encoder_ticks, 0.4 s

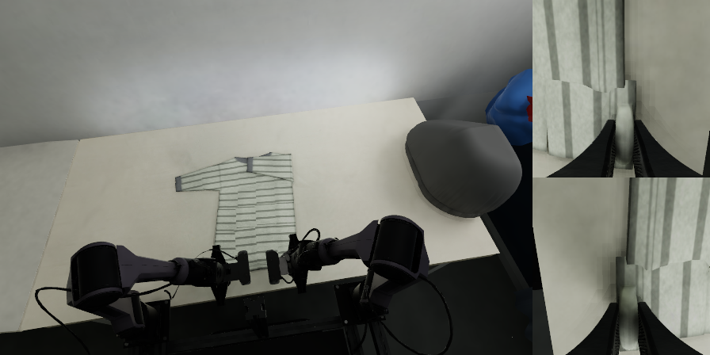R joints 55 91 -23 -12 16 -19, 116 -119 28, 16 13 -98, 99 4 17, 12. L joints -75 94 -31 27 25 -8, 105 87 26, 19 -10 -98, -98 -5 -19, 11. Camera -121 -36 968, 51 -3 -86, -8 -100 -2
2671,3086,1782,1913,2230,1832,12,1196,3121,1697,2350,2328,1958,11

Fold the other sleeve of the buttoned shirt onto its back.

2669,3090,1783,1920,2233,1822,0,1196,3124,1698,2350,2327,1956,0
